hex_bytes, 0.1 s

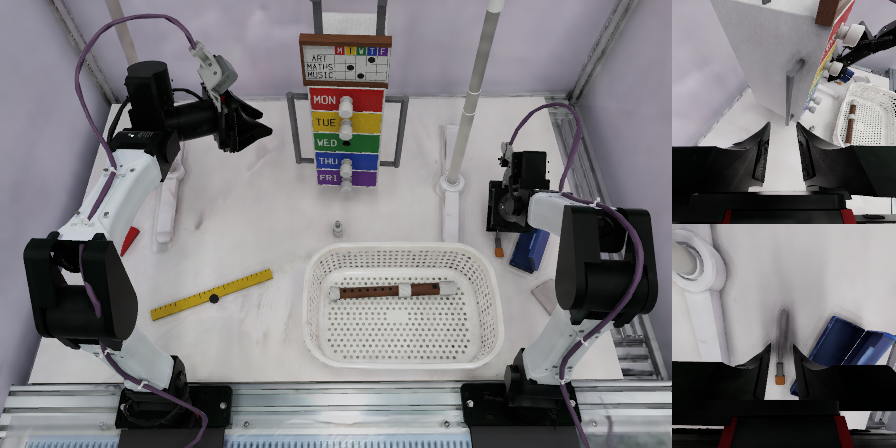R 330 927 547, 4 84 54, 100 0 -7, 33. L -148 662 607, 87 20 46, 47 0 -88, 38. Camera 944, -2 86 51, 100 2 0

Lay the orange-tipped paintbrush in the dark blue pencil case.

807802804800800800A22800800800800800800930
